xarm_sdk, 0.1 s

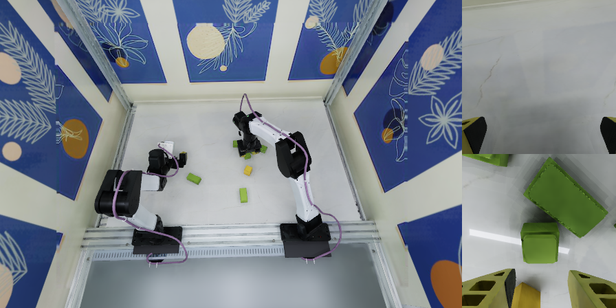R 367 -93 43, -3 -2 -100, 21 -98 1, 41. L 378 273 65, 87 -10 -49, -14 -99 -4, 93. Camera -167 -5 965, 51 0 -86, -2 -100 -1
right.set_servo_cartesian([367.3, -93.0, 42.8, 179.4, 2.2, 12.1])
right.set_gripper_position(374)
left.set_servo_cartesian([378.1, 273.4, 64.8, -175.5, -60.6, -12.1])
left.set_gripper_position(850)

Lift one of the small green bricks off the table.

right.set_servo_cartesian([371.4, -92.0, 28.7, 179.8, 0.9, 13.2])
right.set_gripper_position(365)
